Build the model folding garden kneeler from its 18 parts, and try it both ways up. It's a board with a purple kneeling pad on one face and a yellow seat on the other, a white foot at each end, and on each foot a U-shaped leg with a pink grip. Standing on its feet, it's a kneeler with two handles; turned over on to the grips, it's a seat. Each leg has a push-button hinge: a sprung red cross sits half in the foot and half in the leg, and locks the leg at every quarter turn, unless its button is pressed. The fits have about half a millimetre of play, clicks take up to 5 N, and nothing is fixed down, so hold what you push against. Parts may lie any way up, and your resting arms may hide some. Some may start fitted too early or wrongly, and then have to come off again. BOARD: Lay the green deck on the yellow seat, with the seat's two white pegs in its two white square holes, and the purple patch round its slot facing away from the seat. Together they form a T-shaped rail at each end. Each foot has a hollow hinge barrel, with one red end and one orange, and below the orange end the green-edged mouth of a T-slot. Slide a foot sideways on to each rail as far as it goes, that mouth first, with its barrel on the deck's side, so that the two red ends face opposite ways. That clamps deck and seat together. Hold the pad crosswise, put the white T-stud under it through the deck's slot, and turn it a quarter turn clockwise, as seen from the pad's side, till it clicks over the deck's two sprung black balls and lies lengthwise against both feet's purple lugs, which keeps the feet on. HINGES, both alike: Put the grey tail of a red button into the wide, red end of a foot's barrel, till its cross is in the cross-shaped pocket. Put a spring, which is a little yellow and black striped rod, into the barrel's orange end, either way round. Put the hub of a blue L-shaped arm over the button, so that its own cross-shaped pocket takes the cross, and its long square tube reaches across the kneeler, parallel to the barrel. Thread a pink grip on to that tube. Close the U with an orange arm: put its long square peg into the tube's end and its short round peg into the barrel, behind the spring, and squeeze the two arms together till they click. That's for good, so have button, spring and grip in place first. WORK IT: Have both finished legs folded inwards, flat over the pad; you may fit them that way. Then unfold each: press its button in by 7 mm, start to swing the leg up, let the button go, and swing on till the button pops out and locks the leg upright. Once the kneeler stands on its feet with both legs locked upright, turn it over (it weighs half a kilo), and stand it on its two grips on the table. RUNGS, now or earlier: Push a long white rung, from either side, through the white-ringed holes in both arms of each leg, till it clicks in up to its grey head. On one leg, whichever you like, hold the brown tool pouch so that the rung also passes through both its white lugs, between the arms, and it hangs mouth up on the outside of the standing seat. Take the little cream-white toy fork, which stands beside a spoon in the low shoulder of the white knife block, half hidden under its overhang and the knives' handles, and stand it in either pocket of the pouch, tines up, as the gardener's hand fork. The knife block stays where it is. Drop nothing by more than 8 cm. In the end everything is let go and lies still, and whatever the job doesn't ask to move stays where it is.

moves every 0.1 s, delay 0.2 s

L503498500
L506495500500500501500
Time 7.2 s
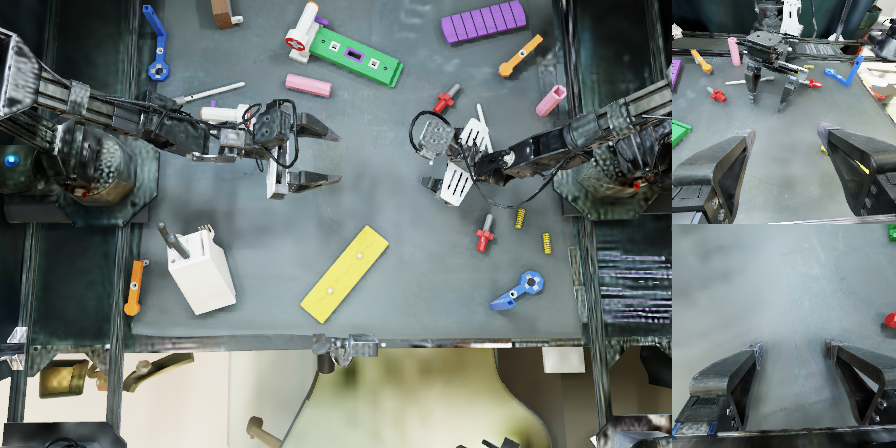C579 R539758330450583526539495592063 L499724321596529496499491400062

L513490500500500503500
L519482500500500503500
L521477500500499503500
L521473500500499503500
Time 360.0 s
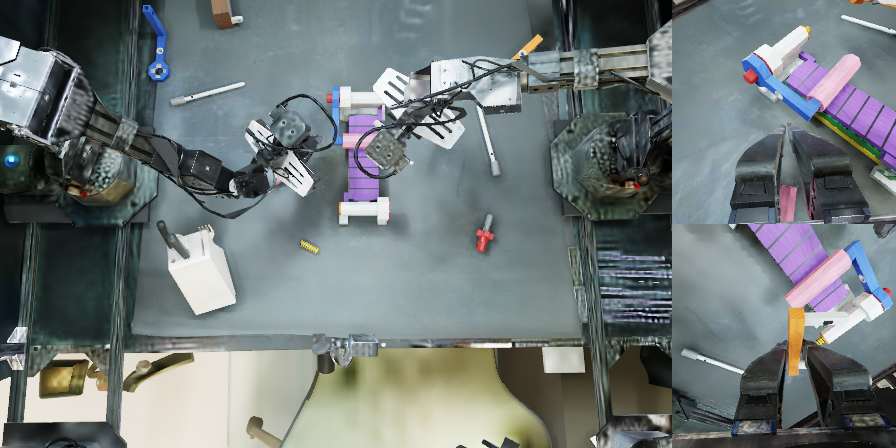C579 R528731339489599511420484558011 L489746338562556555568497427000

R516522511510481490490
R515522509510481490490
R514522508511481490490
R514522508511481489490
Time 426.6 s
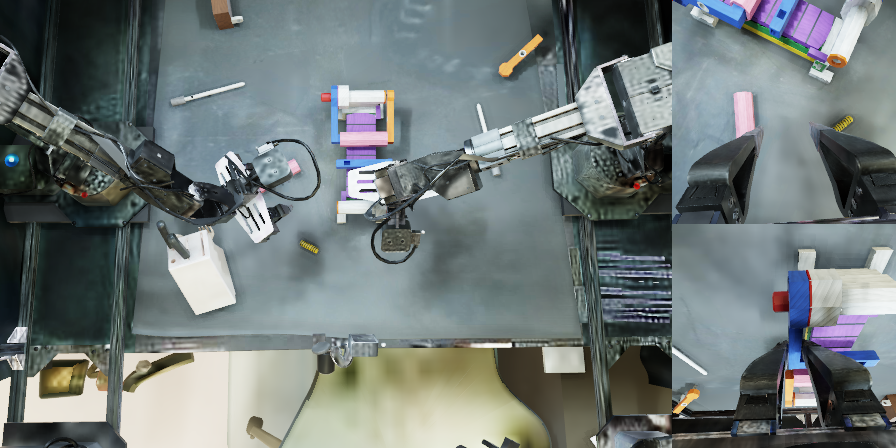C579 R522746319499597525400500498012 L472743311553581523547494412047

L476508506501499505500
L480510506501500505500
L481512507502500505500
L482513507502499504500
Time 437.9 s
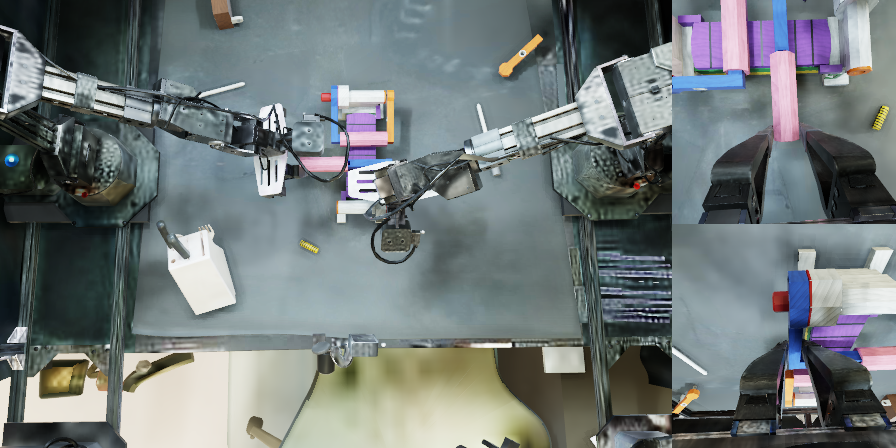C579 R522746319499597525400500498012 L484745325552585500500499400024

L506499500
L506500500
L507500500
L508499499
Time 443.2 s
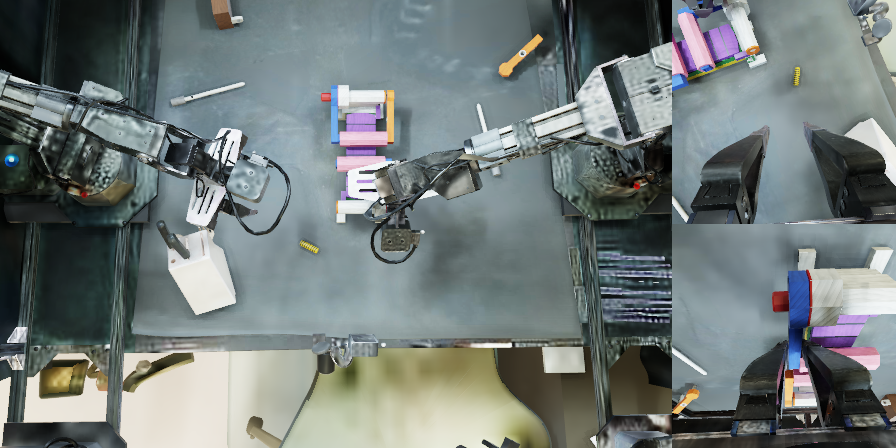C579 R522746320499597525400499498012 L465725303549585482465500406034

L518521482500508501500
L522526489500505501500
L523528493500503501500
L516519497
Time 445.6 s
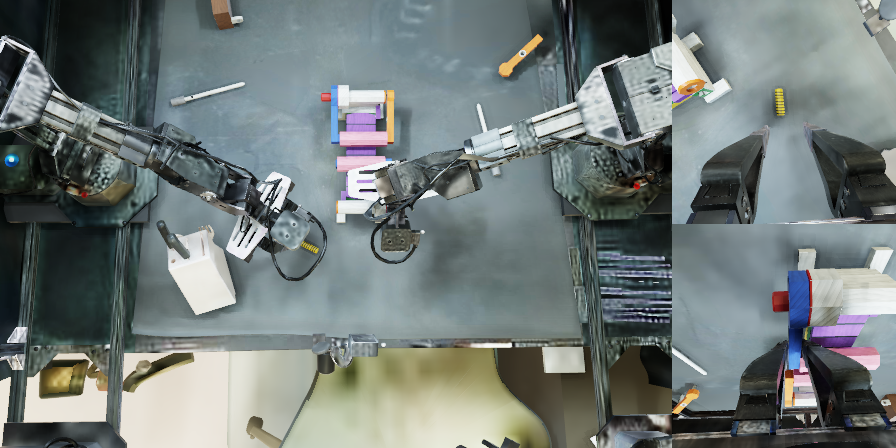C579 R522746320499597525400499498012 L477748293543587475450500414034

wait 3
L503502500
L504507500500499500500
L506513500500498500500
L507515499
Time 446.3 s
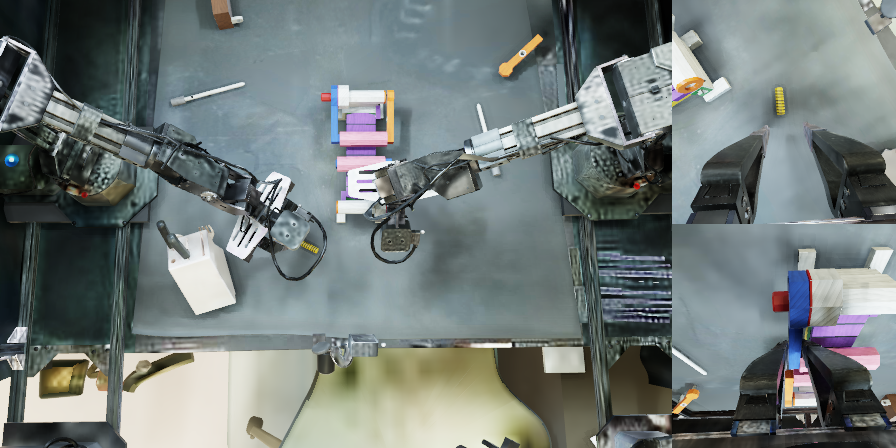C579 R522746320499597525400499498012 L477749293542587475450500413034

L506513498499498500500
L506511498
L506508498
L506507498
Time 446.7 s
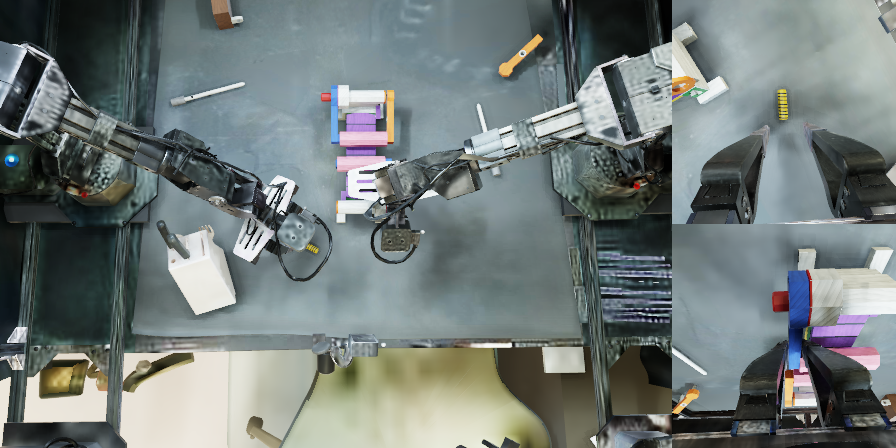C579 R522746320499597525400499498012 L478754293543587476452499412034

L506505497
L507504497
L507504496
L508502496
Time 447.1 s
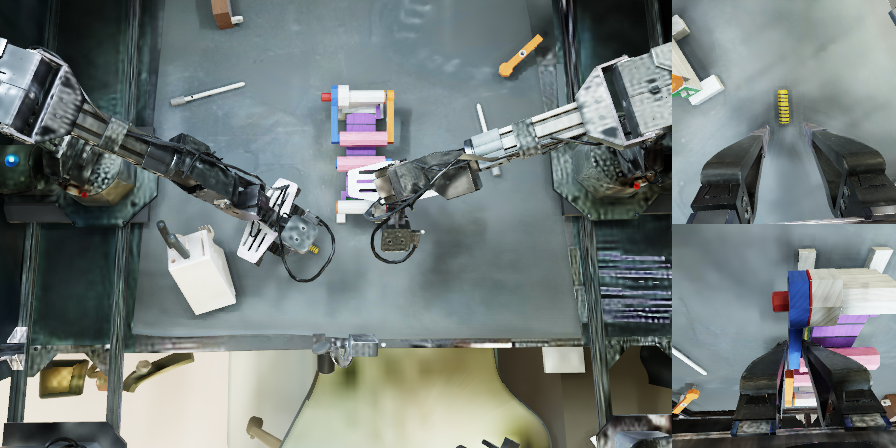C579 R522746320499597525400499498012 L479758293542588476452499412034

L507500497
L506498496
L506496497
L505496497
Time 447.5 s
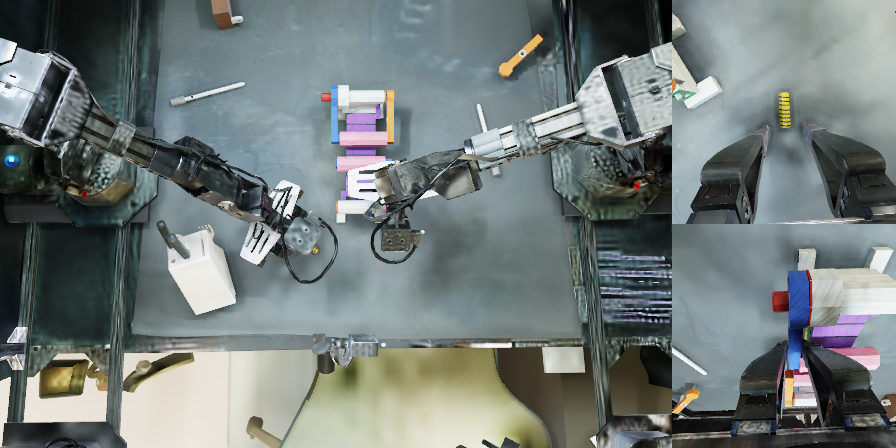C579 R522746320499597525400499498012 L480759292542588476453499412034

L504497498500500499466
L504497498500500499466
L504497498500500499481
L502498498500501499492
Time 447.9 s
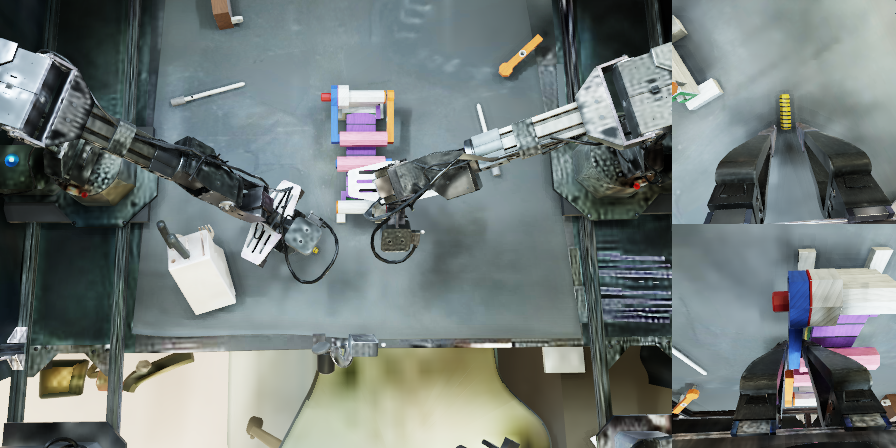C579 R522746320499597525400499498012 L481759292542587476452499412015

L501499498500500499492
L500499499500500500492
hold
hold
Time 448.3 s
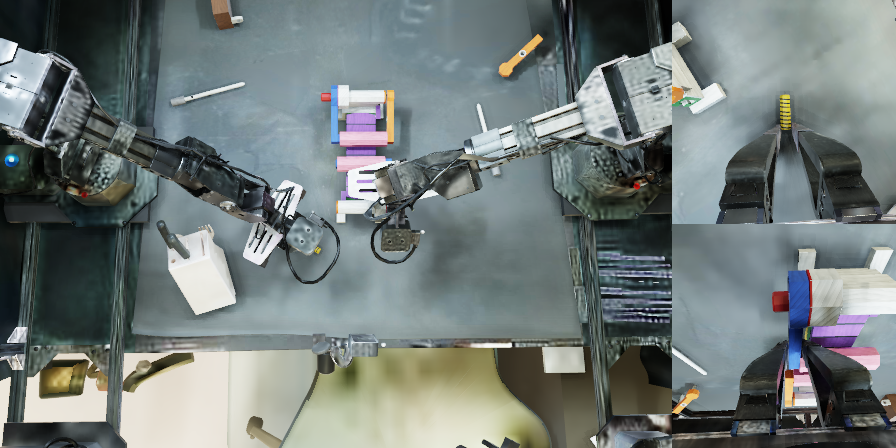C579 R522746320499597525400499498012 L481759292543587476453500412010

hold
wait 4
L501495500
L501489500
L501482501502499498492
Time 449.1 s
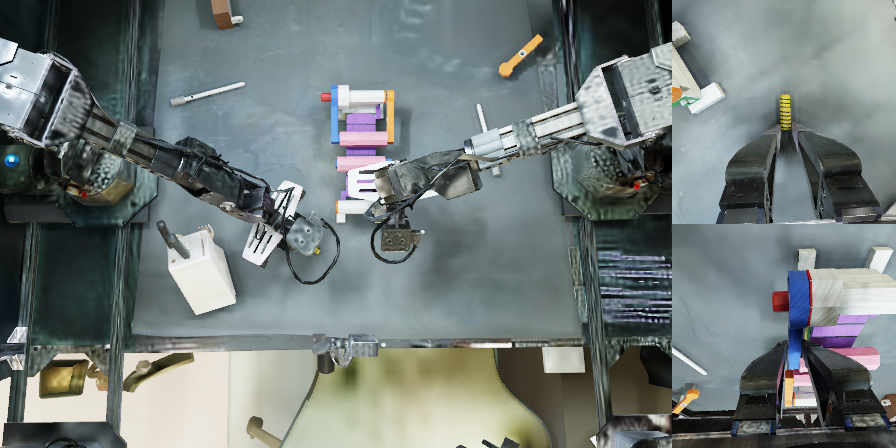C579 R522746320499597525400499498012 L481759292543587476452499412010

L501476502505497497492
L502479504511495495492
L502483506516494494492
L503486509519494494492
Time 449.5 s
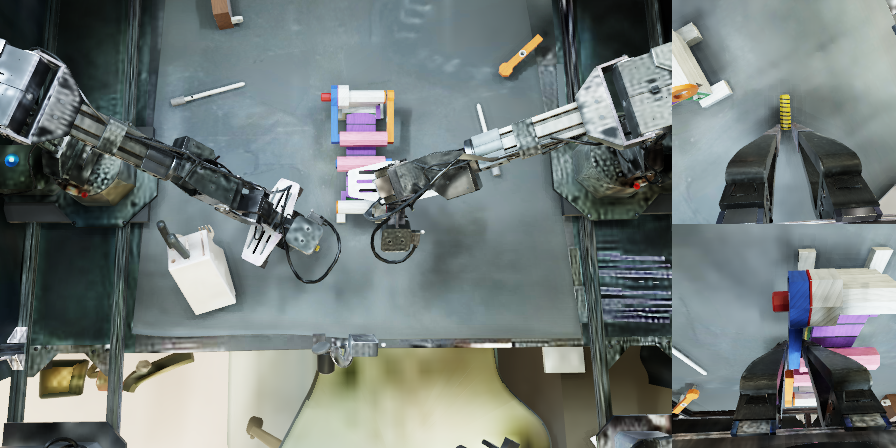C579 R522746320499597525400499498012 L481754293544588481458502409010

L504487510520495493492
L504488511520494493492
L504489511520493494492
L503491511520492495492
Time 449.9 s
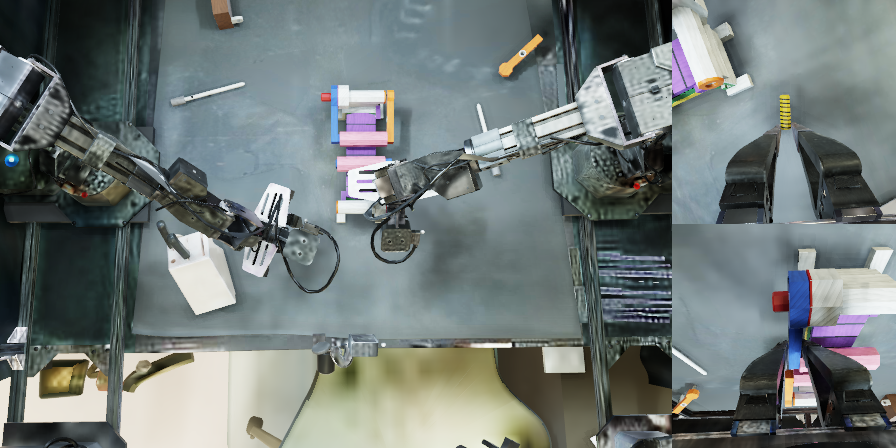C579 R522746320499597525400499498012 L481750295549587504469522407010

L502492511520491495492
L502491512520490495492
L502490511520490495492
L502491511520490495492
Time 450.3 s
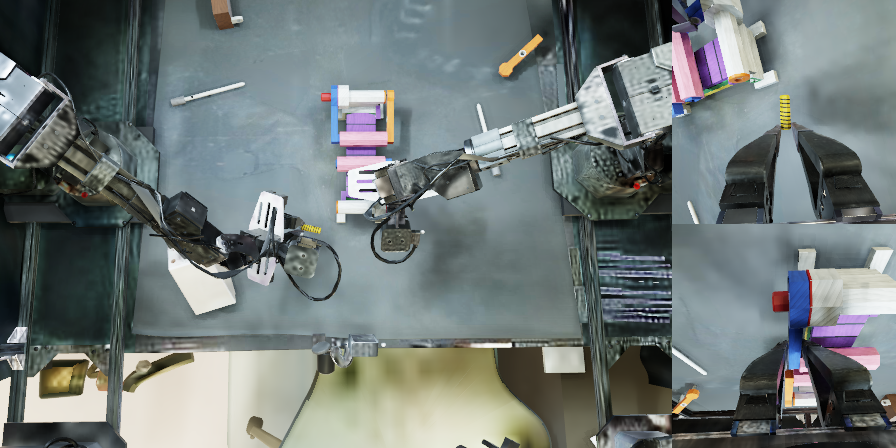C579 R522746320499597525400499498012 L481747298551581529481544412010

L502491512519490495492
L505493511515493496492
L507494510510495497492
L508495509507496498492
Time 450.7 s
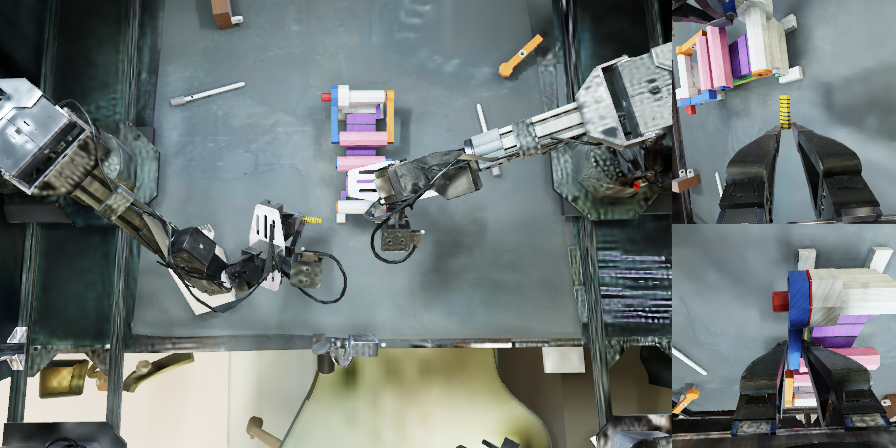C579 R522746320499597525400499498012 L482745300550570551493562422010

L507495509505497498492
L508496509504498498492
L509497509502499499492
L508498510
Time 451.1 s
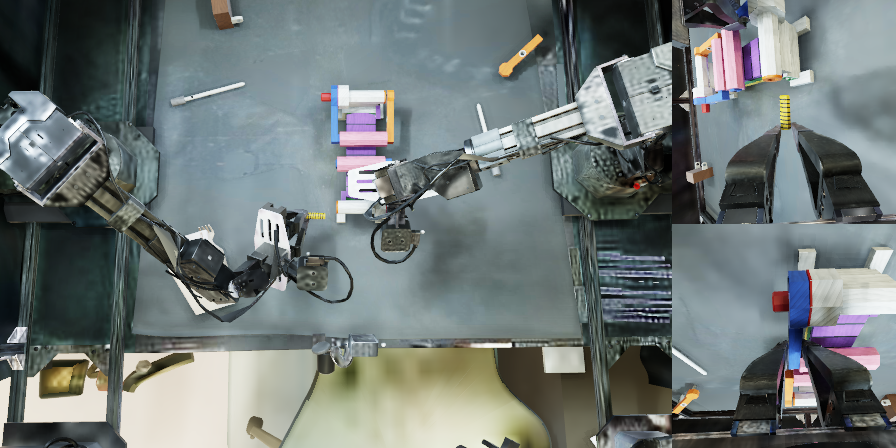C579 R522746320499597525400499498012 L484744302549565558496568427010

L505498508
L504498506
L503498505
L502498505
